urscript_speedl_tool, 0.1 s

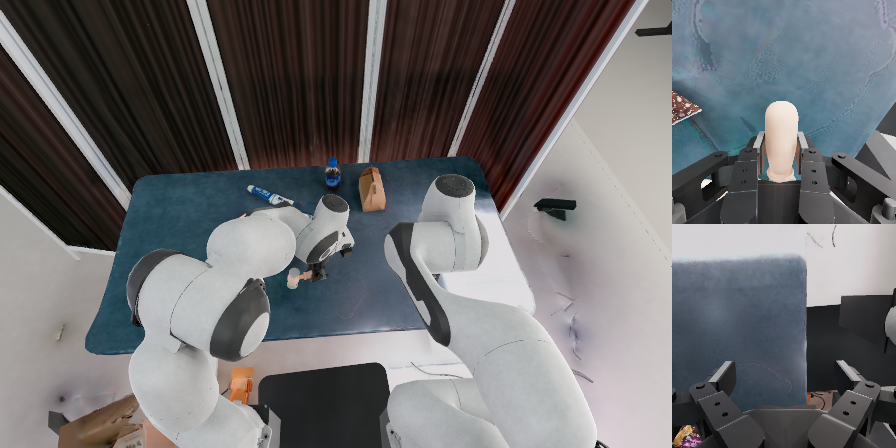R 220 847 440, 1 100 1, 5 0 -100, 85. L -73 1042 520, -22 97 -10, 38 -1 -93, 26. Camera 1151, 0 83 56, 100 0 0

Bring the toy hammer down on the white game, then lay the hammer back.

speedl(in_tool([0.000, 0.000, 0.000, 0.00, 0.00, 0.00]), a=5) # right
rq_move(0) # right
speedl(in_tool([0.057, 0.014, 0.114, 0.03, -0.08, 0.06]), a=5) # left
rq_move(255) # left
